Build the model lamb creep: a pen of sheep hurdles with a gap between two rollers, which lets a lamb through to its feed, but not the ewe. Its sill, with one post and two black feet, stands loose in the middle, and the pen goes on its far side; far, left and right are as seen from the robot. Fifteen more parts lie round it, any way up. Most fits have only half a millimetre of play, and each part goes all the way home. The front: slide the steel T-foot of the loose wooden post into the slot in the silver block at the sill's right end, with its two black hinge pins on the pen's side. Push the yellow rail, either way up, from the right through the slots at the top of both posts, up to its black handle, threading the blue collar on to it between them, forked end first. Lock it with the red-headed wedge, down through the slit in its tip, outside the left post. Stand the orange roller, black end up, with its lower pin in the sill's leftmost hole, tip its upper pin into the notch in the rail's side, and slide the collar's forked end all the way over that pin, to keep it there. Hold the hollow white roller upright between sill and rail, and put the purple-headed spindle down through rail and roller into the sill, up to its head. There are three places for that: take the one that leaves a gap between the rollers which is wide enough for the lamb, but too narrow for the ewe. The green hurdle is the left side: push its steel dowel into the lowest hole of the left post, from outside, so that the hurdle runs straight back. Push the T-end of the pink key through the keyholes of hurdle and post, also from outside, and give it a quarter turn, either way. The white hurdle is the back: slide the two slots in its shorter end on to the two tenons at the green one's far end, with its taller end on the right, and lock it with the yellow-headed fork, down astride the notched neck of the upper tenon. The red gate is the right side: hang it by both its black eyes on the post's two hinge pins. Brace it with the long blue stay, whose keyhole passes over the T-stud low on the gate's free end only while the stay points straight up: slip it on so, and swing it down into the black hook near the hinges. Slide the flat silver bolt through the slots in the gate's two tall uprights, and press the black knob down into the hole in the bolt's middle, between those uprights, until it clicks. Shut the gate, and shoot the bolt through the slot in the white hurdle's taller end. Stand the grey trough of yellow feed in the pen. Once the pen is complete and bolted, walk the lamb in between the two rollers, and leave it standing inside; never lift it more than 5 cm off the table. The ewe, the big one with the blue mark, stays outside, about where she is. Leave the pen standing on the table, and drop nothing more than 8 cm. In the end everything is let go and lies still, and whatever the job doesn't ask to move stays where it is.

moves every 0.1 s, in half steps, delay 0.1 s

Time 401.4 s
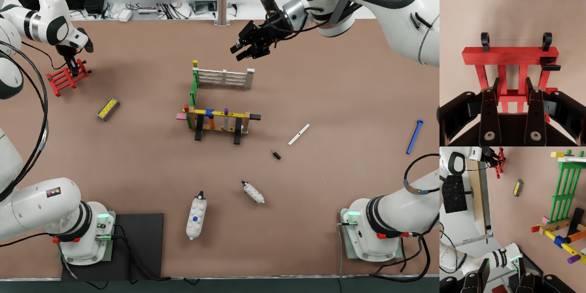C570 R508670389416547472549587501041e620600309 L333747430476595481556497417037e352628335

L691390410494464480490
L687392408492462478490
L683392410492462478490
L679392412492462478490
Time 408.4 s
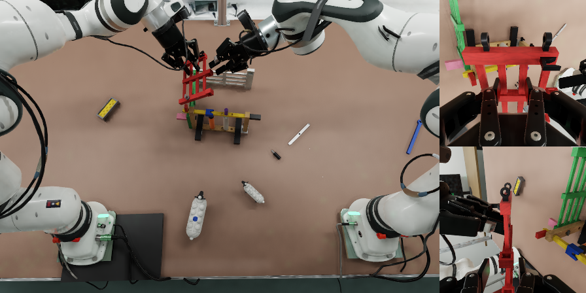C570 R490680382416547473549587501041e614604313 L474690388548581467587450502037e380603312

R474516494
R482510498
R488506500
R492502502
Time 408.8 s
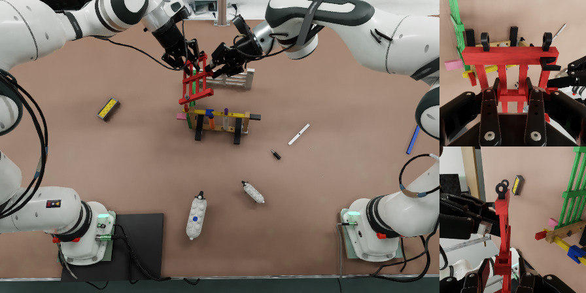C570 R487683381416548473549587501041e612605314 L474690388548581467587450502037e380603312

R492500502
R492500502
R492500500
R492502500
R492502500
R492502500
R492502500
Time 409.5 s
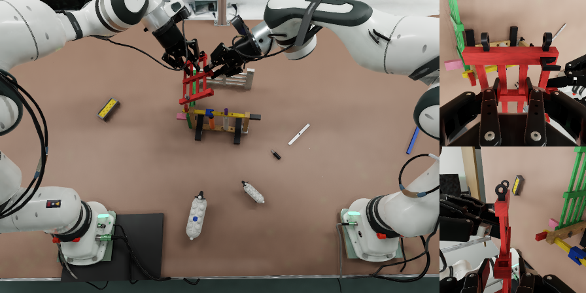C570 R486683381416548473549587501041e612606314 L474690388548581467586450501037e381603312

R494502500
R494500498
R498500500
hold
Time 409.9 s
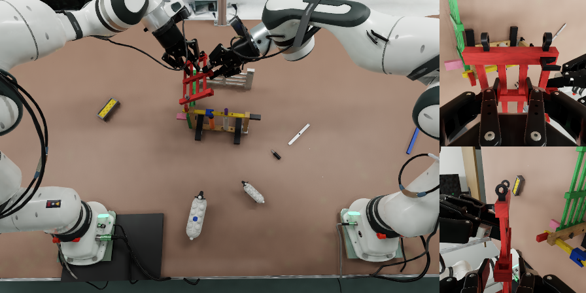C570 R485684381416547473549587501041e611606314 L474690388548581467586450501037e381603312

R504498502502500500460
R504498502502500500460
R504498500500500500460
R504498500500498500474
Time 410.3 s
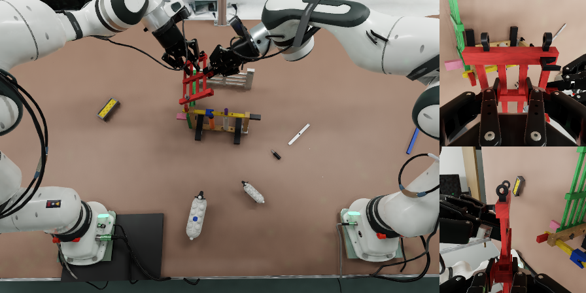C570 R485684381416547473549587501024e611606314 L474690388548581467587450502037e381603312

R504498498500498500478
R504498498500498500478
R504498498500498500478
R504498498
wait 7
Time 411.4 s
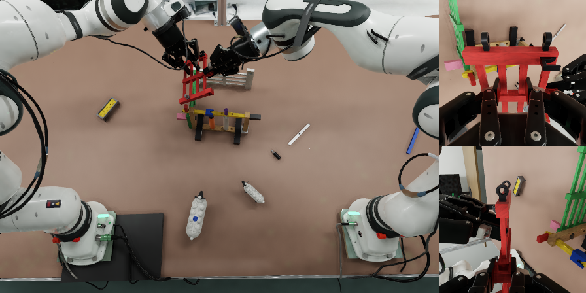C570 R485684381416547473549587501022e611606315 L474690388548581467586450501037e381603312

hold
hold
hold
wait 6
L498502500500500500514
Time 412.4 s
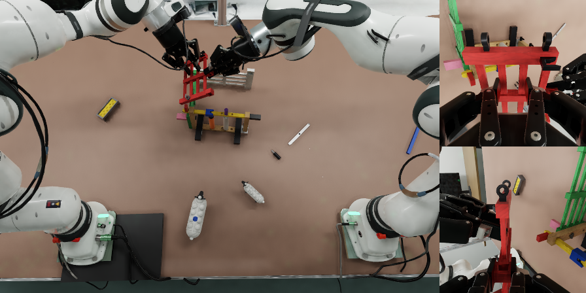C570 R485684381416547473549587502022e611606315 L475690388548581467586450501037e381603312

L498502500500500500510
L498502500500500500510
hold
hold
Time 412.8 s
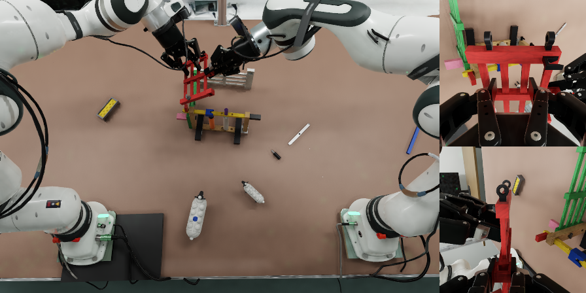C570 R485684381416548473549587502022e612606315 L474690388548581466587450502047e381603312

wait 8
L496492504
L490484508
L484472514
L478460516
R514492500 L468442520500498502500
R532486502 L460426524
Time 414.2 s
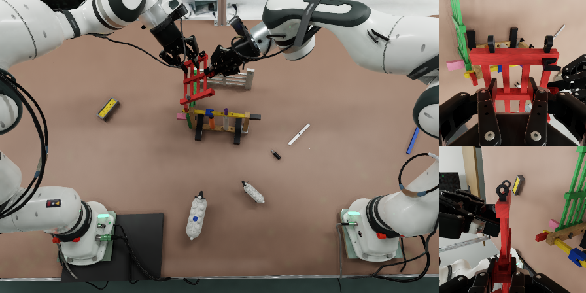C570 R485684381416548473549587502022e612606314 L473688390548581467586449502047e380603312

R568474503 L450428526494480510500
R602466503502500498490 L444436527488462516500
R630466505524492496490 L448464522480444522489
R644470505546482494490 L454488512476434524489
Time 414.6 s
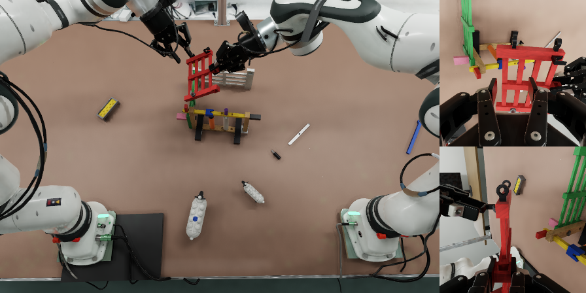C570 R492680383416547473548588503022e614604312 L467680395549582470587452512046e379602311

R624492501566470491490 L462506504472430522490
R600512497576462485490 L468520500474428520500
R574532495578456483490 L472524500474428518500
R558544501580454483490 L472524500476428518500
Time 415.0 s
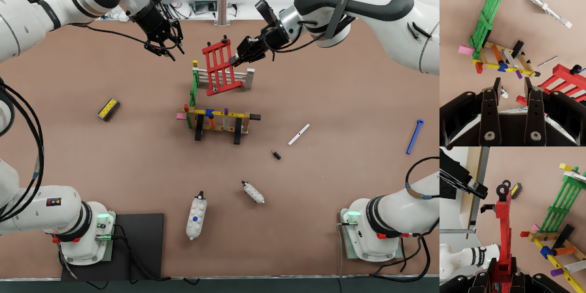C570 R507675385421556477547581535022e620598304 L461682397549583475582465546036e378600308

R552552508580452481490 L474522500476428516500
R548554510580450481490 L474520500476426514500
R546554510578446479490 L474520500476426512500
R544552508576444477490 L472522500476426512500
